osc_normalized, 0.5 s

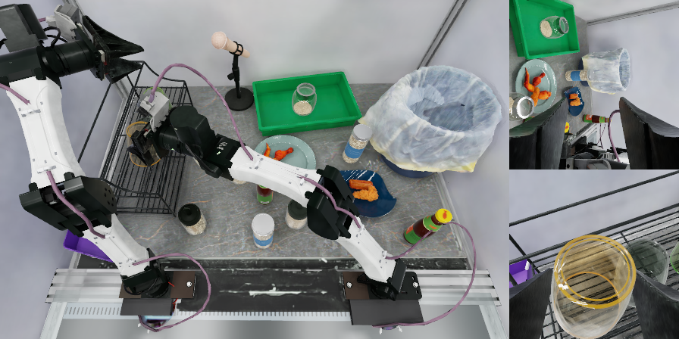R 309 321 285, 36 93 -6, 93 -36 -11, 75. L 425 300 436, 70 -66 -27, -6 -43 90, 48. Camera -115 15 860, 50 3 -87, 1 -100 -3

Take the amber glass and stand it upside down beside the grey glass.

[-0.063, 0.146, -0.098, -0.161, -0.130, 0.126, 0.23, 0.003, -0.001, -0.003, 0.000, 0.000, 0.000, -0.10]
